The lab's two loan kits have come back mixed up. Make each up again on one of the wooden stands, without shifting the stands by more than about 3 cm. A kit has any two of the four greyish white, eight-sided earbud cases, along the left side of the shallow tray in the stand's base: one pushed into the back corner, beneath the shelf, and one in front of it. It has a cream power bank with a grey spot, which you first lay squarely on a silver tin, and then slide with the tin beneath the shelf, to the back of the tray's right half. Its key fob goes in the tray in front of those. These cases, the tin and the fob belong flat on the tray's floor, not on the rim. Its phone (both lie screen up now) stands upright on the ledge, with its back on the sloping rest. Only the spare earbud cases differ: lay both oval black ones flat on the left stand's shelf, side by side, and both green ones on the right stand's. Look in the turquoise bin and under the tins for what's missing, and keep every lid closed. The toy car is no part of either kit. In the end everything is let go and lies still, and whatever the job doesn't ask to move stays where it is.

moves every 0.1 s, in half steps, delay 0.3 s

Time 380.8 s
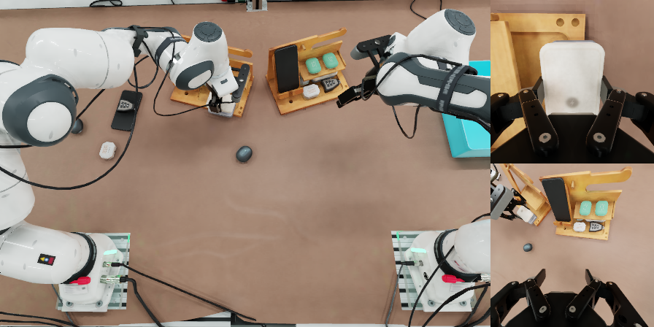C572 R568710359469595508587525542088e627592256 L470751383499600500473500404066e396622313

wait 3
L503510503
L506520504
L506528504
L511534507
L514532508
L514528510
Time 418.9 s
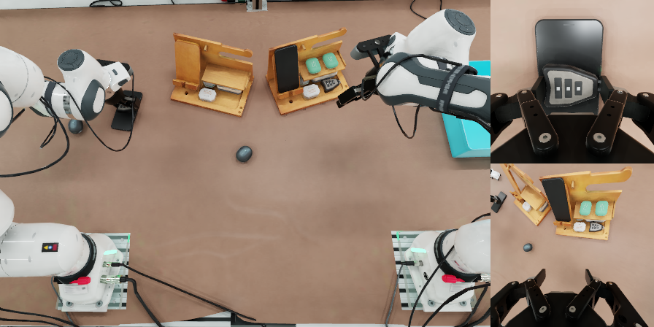C572 R568710359469595508587525542088e627592256 L384760385503599515598500482065e374608302

L499494496500500500460
L499494496
L499494496
L499494496
L499494496
L499494496
L500496496
L500496494
L502498493
L502500493
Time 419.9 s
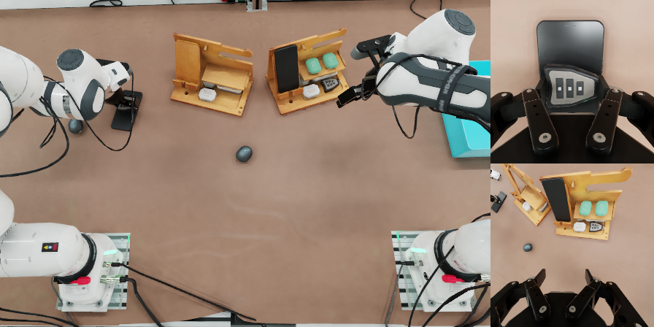C572 R568710359469595508587525542088e627592256 L384759385502599515598500482061e374608302

L502500495
hold
hold
hold
hold
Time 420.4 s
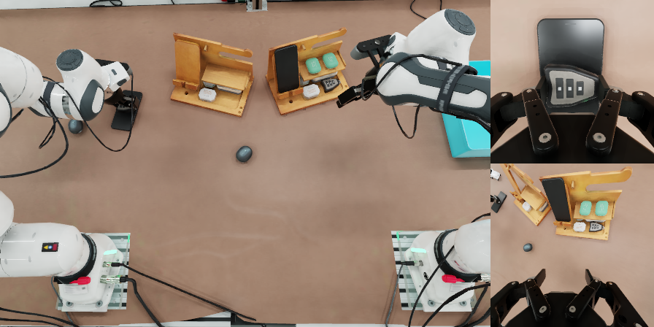C572 R568710359469595508587525542088e627592256 L384759385502599515598500482061e374607301

hold
L498476501
L499454503
L526424501
L552404497498502501490
L603414495500504500490
L641432493
L669454494500506500490
L678472494500506500490
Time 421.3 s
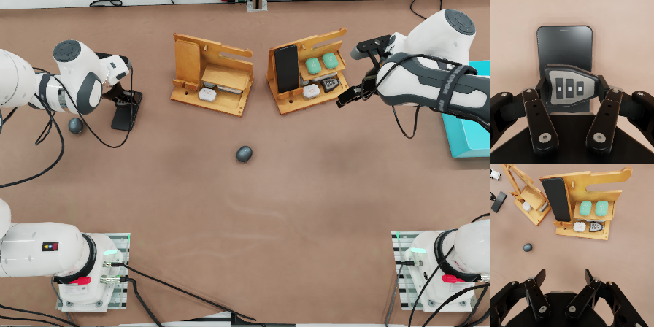C572 R568710359469595508587525542088e627592256 L387750385502599515598501482061e375603296

L677484503500506500490
L674490513500506500490
L674502517
L678516522499506498490
L680534524497506499490
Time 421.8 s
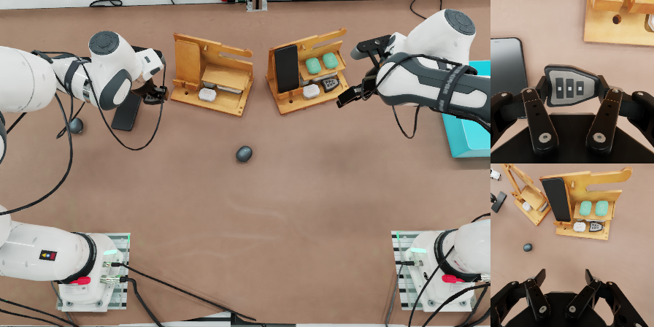C572 R568710359469595508587525542088e627592256 L418739382503599516598501478061e383600289

L683548525497506499490
L683558527497506499490
L684562528
L655576542
L628586554498504501490
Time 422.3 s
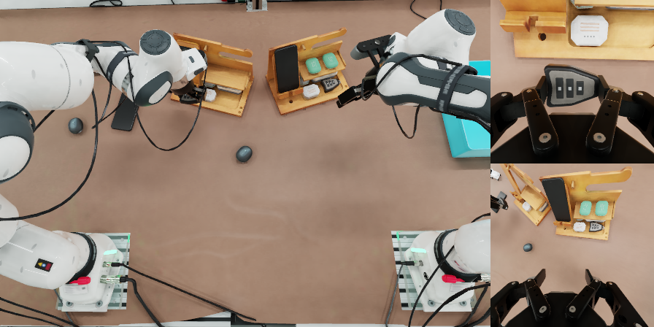C572 R568710359469595508587525542088e627592256 L449739381504599516597501474061e392604293

L583588560
L549584563
L526564550
L518542536
L516526524
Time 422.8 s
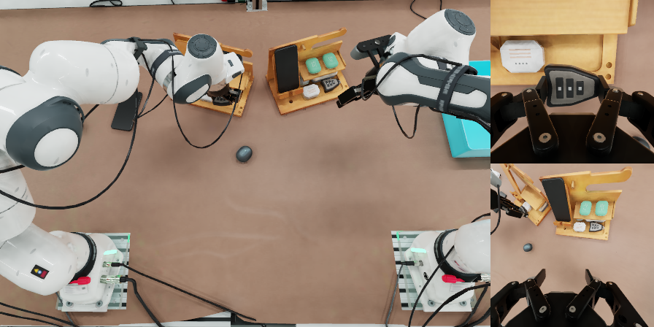C572 R568710359469595508587525542088e627592256 L473748384505599515596500471061e403615303

L516518515
L515516511
L512518510
L512518508
L509518507
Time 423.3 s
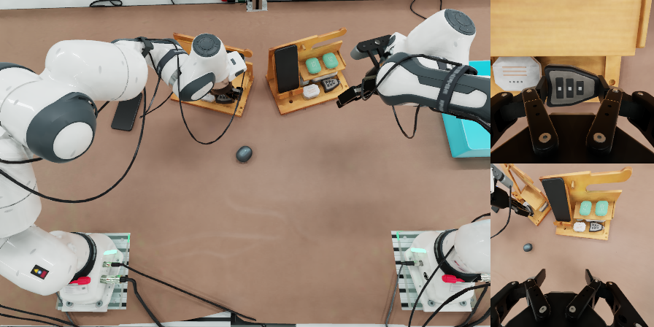C572 R568710359469595508587525542088e627592256 L474752388505599515596499472061e406620307

L507514506
L501506504
hold
L498494501
L497494499
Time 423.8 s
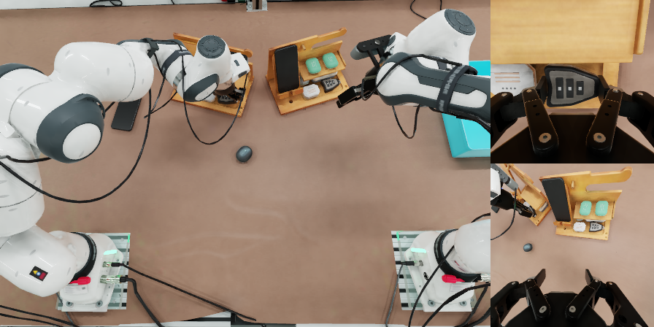C572 R568710359469595508587525542088e627592256 L476755389504599515596501471061e408623308

L497494497
L496496495
L496496495
L496496495
L496496495
L496496495
L496496495
L496496495
L498498494
L498498494
L499500496
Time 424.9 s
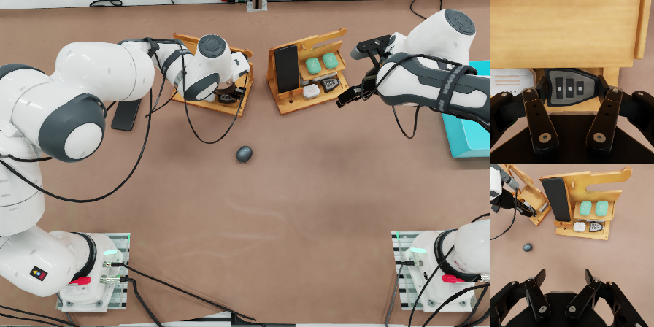C572 R568710359469595508587525542088e627592256 L476755390504599515596501471061e408623308

hold
hold
hold
hold
hold
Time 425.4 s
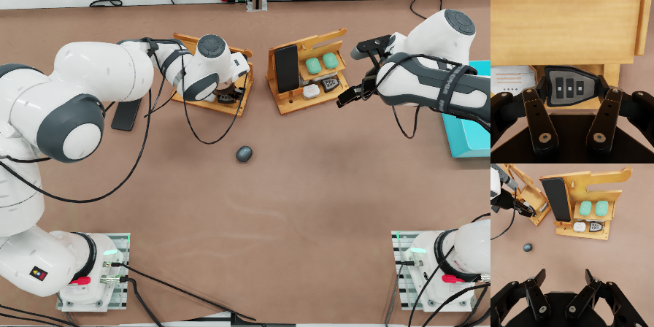C572 R568710359469595508587525542088e627592256 L476755390504599515596501471061e408623308

L503510503
L505520507
L504528511497500499490
L506536515
L508534516
L513528517
L517520517
L519516516
L519514516
L518514514
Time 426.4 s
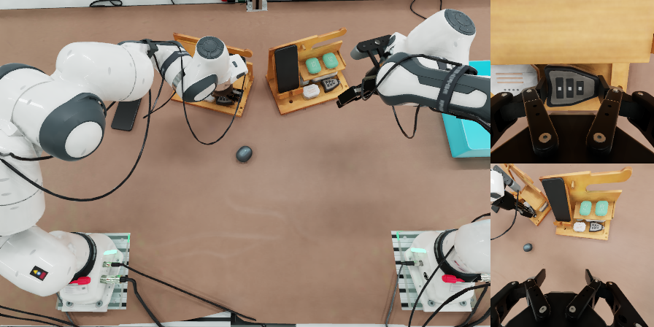C572 R568710359469595508587525542088e627592256 L474757389503599514596501471061e408624309

L514512510
L510508505
L504502500499500498514
L501498497500500500507
L499498496500500500507
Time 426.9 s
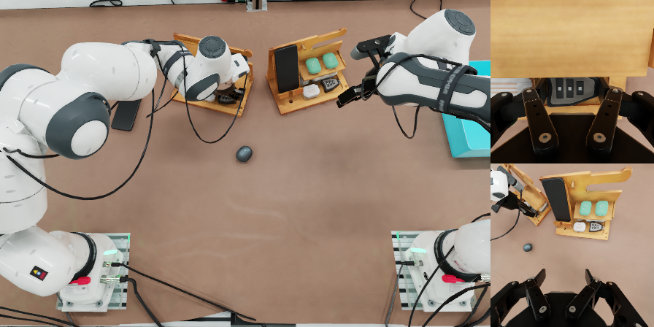C572 R568710359469595508587525542088e627592256 L476759392504599514596501471061e409626310

L499498496500500500505
L499498496
L498498494
L498498494
L498498494
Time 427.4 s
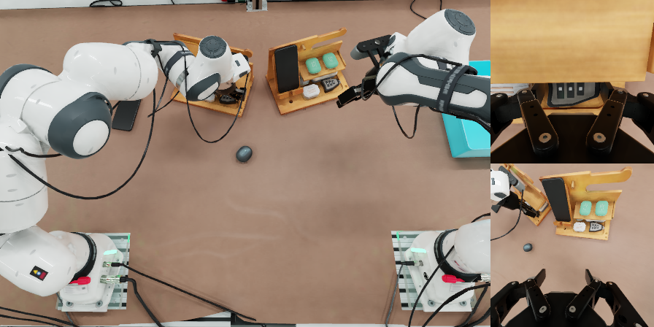C572 R568710359469595508587525542088e627592256 L476760392504599514596500471068e409627311

L499498496
L497498497
L497498497
L497498497
L495480491
L495462487
L488434468
L479410450
L430408445487498505500
L381412445478496509500
L335432464466494513500
L308450483462494512500
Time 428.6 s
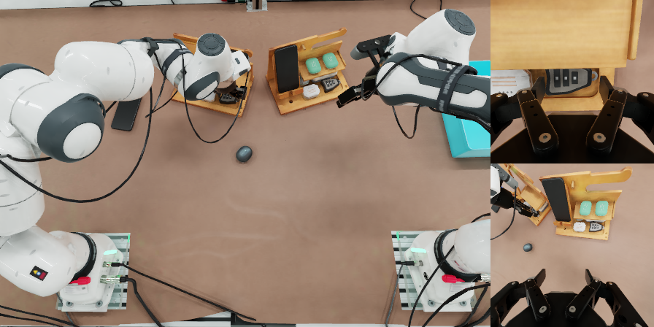C572 R568710359469595508587525542088e627592256 L477752389505599514596499471068e406622308

L304468496460492513520
L309482500457492512520
L320494498457492510520
L327500502457494510508
L333510510459494509500
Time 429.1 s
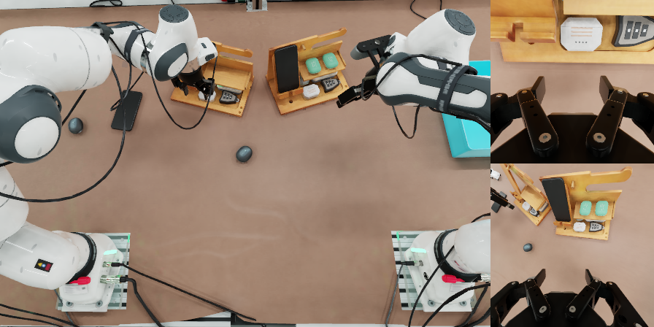C572 R568710359469595508587525542088e627592256 L450742385499600496597500474068e395612302

L333524516457492510500
L335540522457492510500
L334550525456492508500
L349558525460492509500
L361562527465494509500
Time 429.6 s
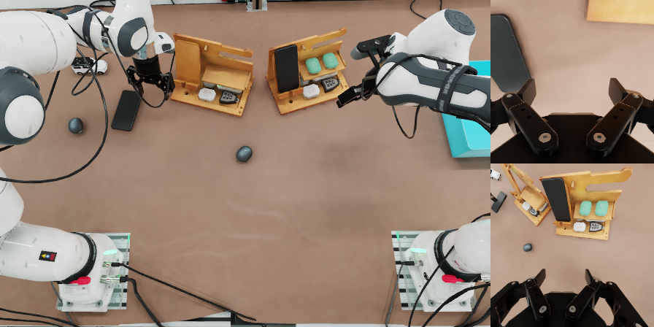C572 R568710359469595508587525542088e627592256 L412741382492594466598500478088e385614308

L400562525473496508500
L432558524482498509500
L461540521490500508500
L475520518495502508500
L478502515497504510500
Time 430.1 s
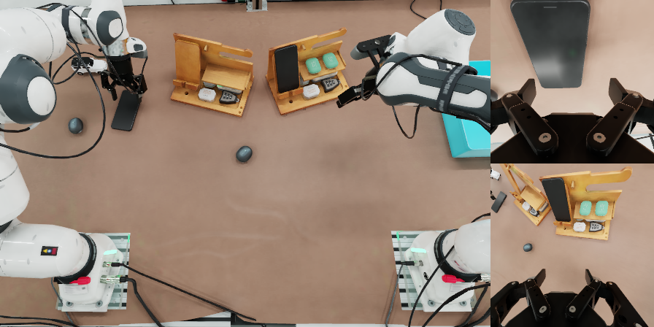C572 R568710359469595508587525542088e627592256 L387751383493584446599497483088e378626320

L479494512497504510500
L478492510497504510500
L476496509497502510500
L476500509499502509500
L481504507500502506500
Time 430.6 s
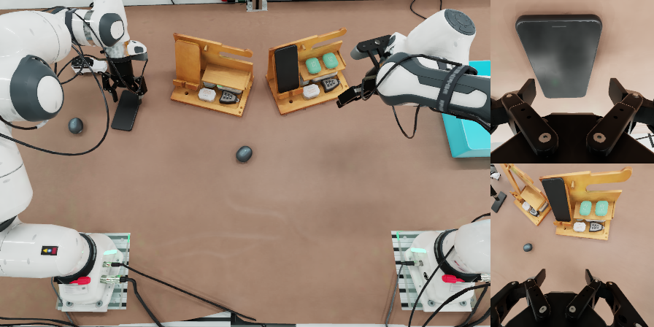C572 R568710359469595508587525542088e627592256 L386755384494582444599496484088e378632324

L489506504
L494506500
hold
hold
hold
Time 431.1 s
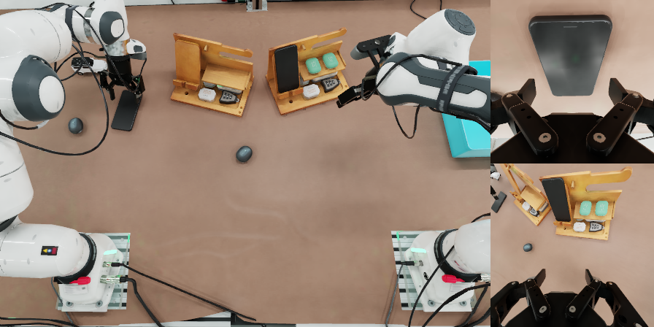C572 R568710359469595508587525542088e627592256 L383755385490582443598499481088e378633324

hold
hold
hold
hold
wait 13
L500504494
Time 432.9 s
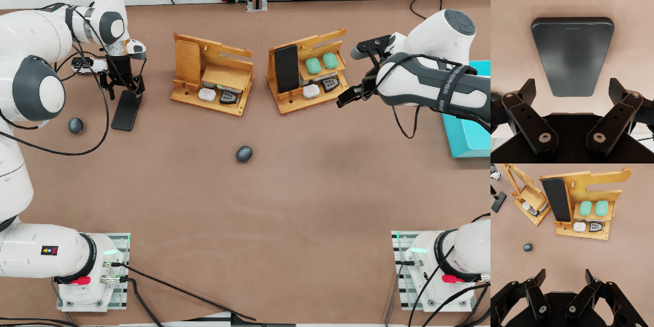C572 R568710359469595508587525542088e627592256 L383755386490582443598500482088e378633325

L498510490
L498510490
L498514490
L499516492
L497514493
L497516493
L497516493
L497514493
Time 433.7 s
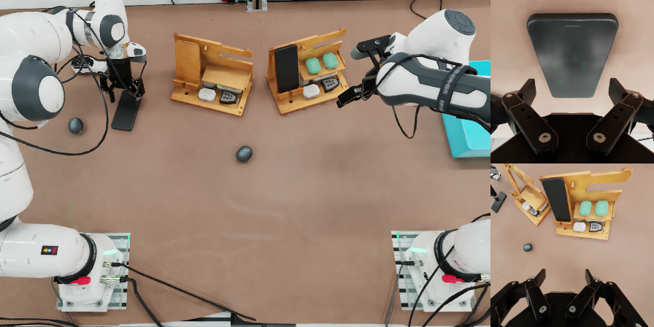C572 R568710359469595508587525542088e627592256 L383757383490581443598500482088e378633325

L497516493
L496516491
L497514493
L497514493
L497514493
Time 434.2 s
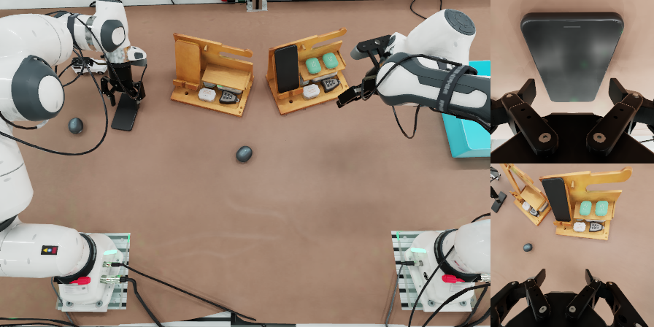C572 R568710359469595508587525542088e627592256 L383759382490581443598499482088e377633325

L496514495
L497512497
L496512501
L497512503
L497512503
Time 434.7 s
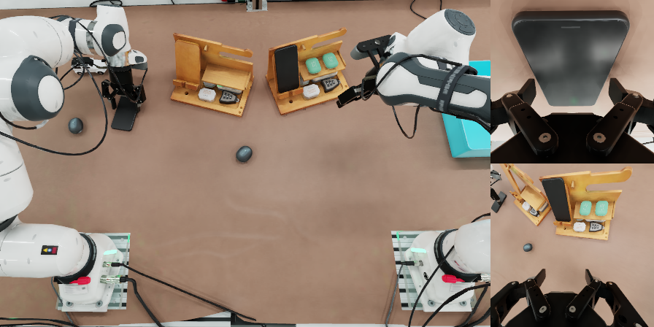C572 R568710359469595508587525542088e627592256 L382762380490581442598499482088e377633325

L497514503
L497516503
L497518503
L498518505
L496520506
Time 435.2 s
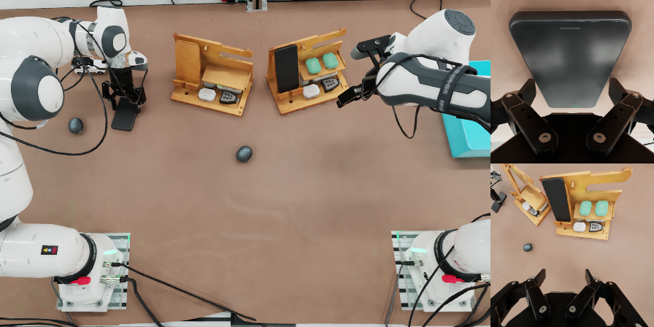C572 R568710359469595508587525542088e627592256 L382763380490581443598499482088e377633325

L496522506
L496524506
L496528506
L496530506
L496530506
L496530506
L496530506
L496530506
L496530506
L496530506
L496530506
L496530506
L496524506
L495516504
L495510504
L495504504
L495498504
L495492504
L495492504
L495492504
L497492503
L497492503
L497492503
L499494503
L498496501
hold
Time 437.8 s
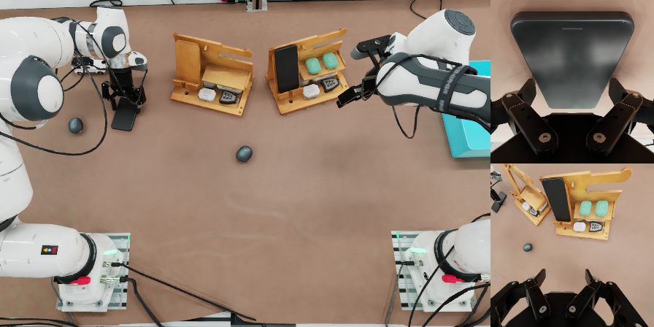C572 R568710359469595508587525542088e627592256 L382763380490582443598500483088e377633324

hold
hold
hold
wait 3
L498500501498500501460
L500500500498500501460
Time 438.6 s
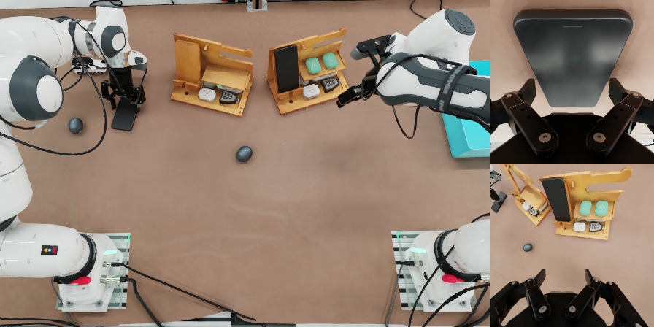C572 R568710359469595508587525542088e627592256 L382762380490582443598500482088e377632324

L500500500498500501460
L502500499498500501460
L502500499498500501460
L502500499498500501460
hold
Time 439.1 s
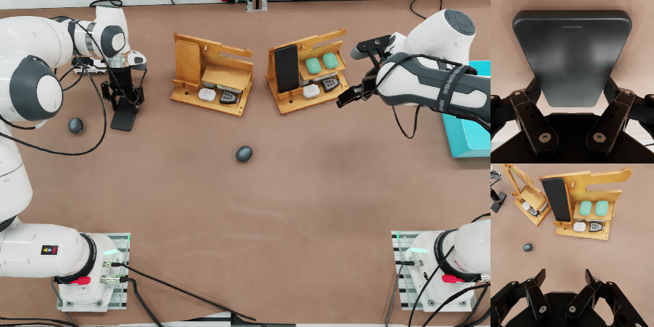C572 R568710359469595508587525542088e627592256 L382762380490582443598500482078e377632324

hold
hold
hold
L501500504
L500500504
L500500504
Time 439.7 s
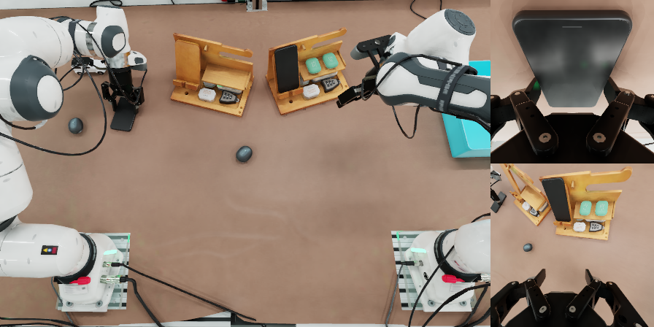C572 R568710359469595508587525542088e627592256 L382762379489581443598500482078e377632324

L500502504
L501502504
L501502504
hold
hold
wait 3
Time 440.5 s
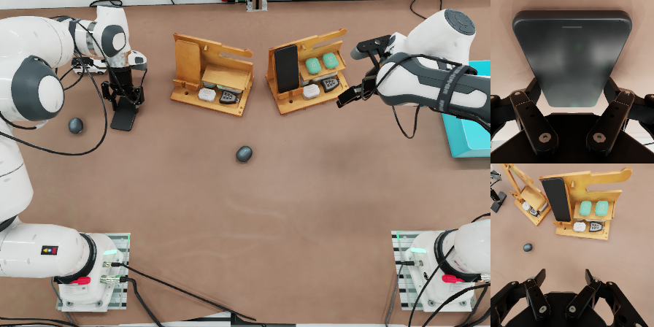C572 R568710359469595508587525542088e627592256 L382762380489581443598500482078e378633324

L501478502
L502454506
L509410512504500499490
L517372517507500497490
L556356530529502493490
L596356538549504488490
L630374538566506483490
L647392527575504482490
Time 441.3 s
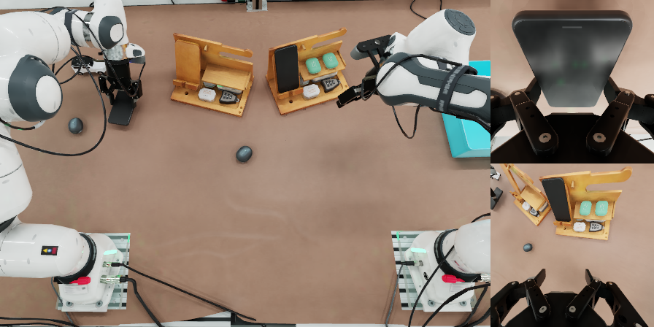C572 R568710359469595508587525542088e627592256 L382753383489582444598501482078e378629322

L648412519576502480490
L642426514576502480490
L637440516575502478490
L633450522574502476490
L627462529572502477490
